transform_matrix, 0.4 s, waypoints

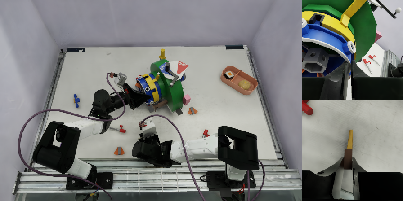R 164 49 47, 74 27 -61, 35 -94 1, 13. L 314 51 200, 46 -88 6, -76 -36 53, 5. Camera -165 18 971, 51 2 -86, -1 -100 -2
right matrix: 0.567 0.353 0.744 0.164 0.226 -0.936 0.271 0.049 0.792 0.015 -0.610 0.047; gripper: 0.013
left matrix: 0.449 -0.764 0.463 0.314 0.291 -0.365 -0.884 0.051 0.845 0.532 0.059 0.200; gripper: 0.005

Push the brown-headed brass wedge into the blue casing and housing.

right matrix: 0.566 0.353 0.745 0.164 0.226 -0.936 0.271 0.049 0.793 0.015 -0.609 0.045; gripper: 0.000
left matrix: 0.447 -0.765 0.463 0.314 0.293 -0.364 -0.884 0.051 0.845 0.531 0.061 0.200; gripper: 0.000
